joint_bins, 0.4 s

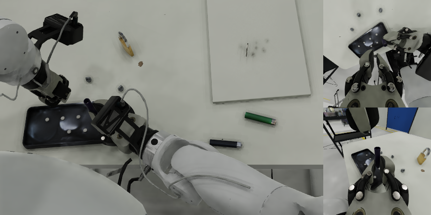R joints -60 -69 11 -69 -56 -4 -30, 388 111 67, 47 88 0, 88 -47 0, 12. L joints 21 -43 -9 -111 14 39 -74, 383 151 140, 16 -7 -98, -41 -91 0, 7. Camera 3 -215 860, 44 21 -87, 12 -98 -17

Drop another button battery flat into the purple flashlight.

128 128 128 128 128 128 128 0 116 113 144 139 120 124 137 0
